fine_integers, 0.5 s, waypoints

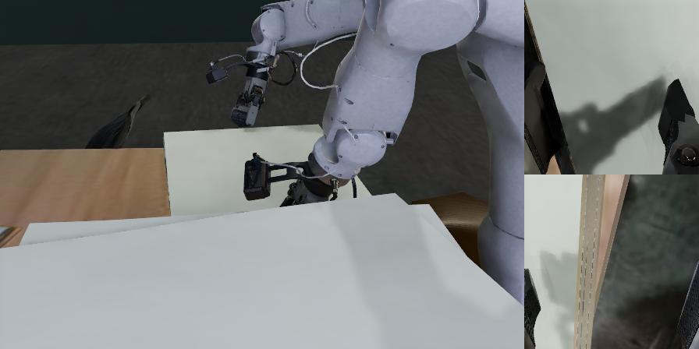R 446 -564 50, 28 39 -88, 22 -91 -34, 85. L 393 -45 45, 40 -39 -83, -7 -92 40, 62. Camera 499 988 579, -6 -92 -39, -100 6 0
44632,-56357,4989,-27119,-2331,-4576,8548,39288,-4547,4517,26683,236,5723,6202

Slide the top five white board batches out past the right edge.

44624,-56362,4970,-27118,-2333,-4578,8518,39194,-4528,4522,26695,217,5621,5967
